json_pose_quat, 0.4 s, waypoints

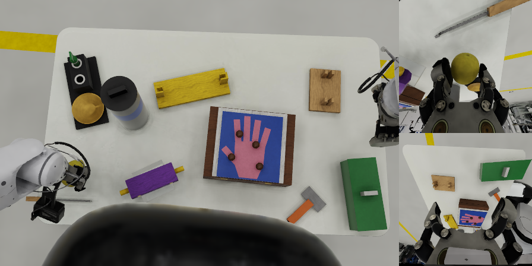R 415 -400 242, 2 -14 -99, -99 -10 0, 123. L 244 338 68, -1 0 -100, 28 96 0, 62. Camera 170 -9 1092, 20 2 -98, 8 -100 0
{"right": {"position": [0.415, -0.400, 0.242], "rotation": [0.047, 0.740, -0.669, 0.056], "gripper": 0.123}, "left": {"position": [0.244, 0.338, 0.068], "rotation": [0.003, -0.140, -0.990, -0.001], "gripper": 0.062}}

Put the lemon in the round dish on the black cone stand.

{"right": {"rotation": [0.047, 0.740, -0.669, 0.055]}, "left": {"position": [0.410, 0.339, 0.086], "rotation": [-0.001, -0.236, -0.972, 0.000], "gripper": 0.055}}
